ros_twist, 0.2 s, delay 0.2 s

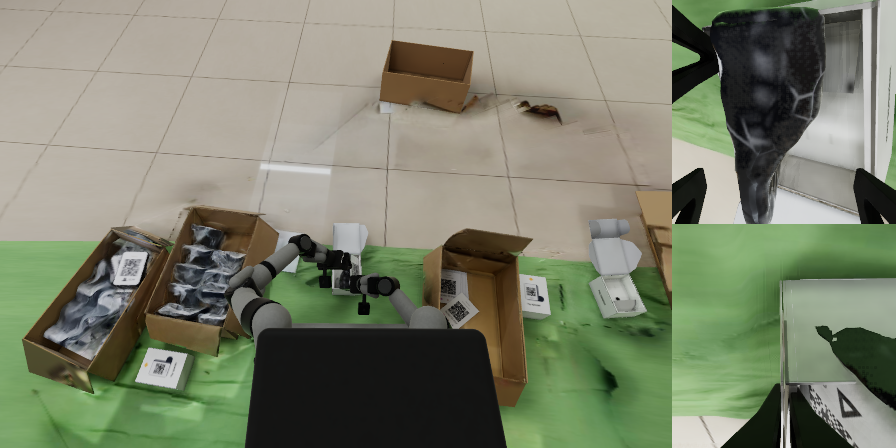R 373 -53 79, 37 6 -93, -2 100 5, 4. L 423 27 134, 5 -49 -87, 17 86 -48, 79. Camera -112 16 1408, 49 2 -87, 2 -100 -1

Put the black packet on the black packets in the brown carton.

right_twist: {linear: {x: 0.000, y: 0.000, z: 0.000}, angular: {x: 0.00, y: 0.00, z: 0.00}}
right_gripper: {position: 0.000}
left_twist: {linear: {x: 0.002, y: -0.008, z: 0.005}, angular: {x: 0.00, y: 0.00, z: 0.00}}
left_gripper: {position: 0.079}
